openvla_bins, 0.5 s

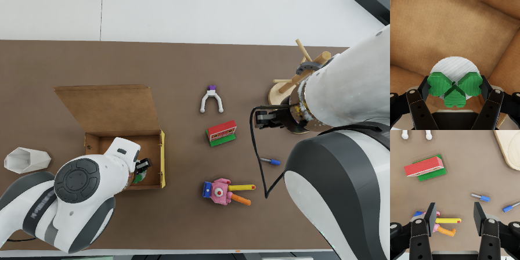R 191 -14 492, -3 15 99, 100 -3 4, 50. L -199 137 655, -3 17 99, 91 -40 10, 76. Camera 751, 2 -15 -99

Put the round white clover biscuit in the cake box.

128 128 128 128 128 128 146 128 132 148 128 128 128 106
